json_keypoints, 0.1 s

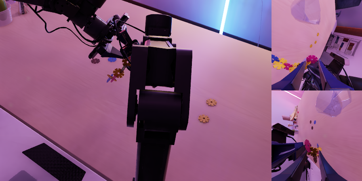R 320 -12 160, 35 72 -60, -2 -63 -77, 31. L 339 4 171, 35 -70 -63, 39 -50 77, 31. Camera -268 -476 707, 60 45 -66, 60 -80 0
{"right": {"points": [278.1, -98.5, 232.2, 320.4, 4.3, 180.3, 319.5, -28.3, 140.5]}, "left": {"points": [297.9, 87.2, 246.8, 349.2, -9.3, 191.2, 329.3, 16.5, 151.6]}}

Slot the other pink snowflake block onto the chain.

{"right": {"points": [278.2, -98.5, 232.2, 320.5, 8.7, 185.6, 319.4, -32.6, 135.2]}, "left": {"points": [298.6, 87.4, 248.1, 344.6, -1.5, 181.2, 336.9, 8.5, 165.6]}}
